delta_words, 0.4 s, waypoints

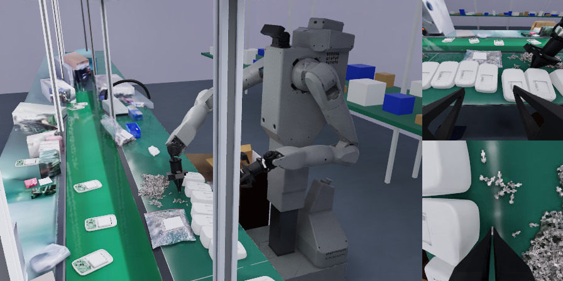R -158 865 1652, 12 97 -21, -97 7 -25, 4. L 94 744 1503, -87 36 -33, -36 1 93, 89. Camera 883, 0 34 94, 100 0 0

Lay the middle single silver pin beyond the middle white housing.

R right 2 down 1 tipaway 0 close 3 L up 2
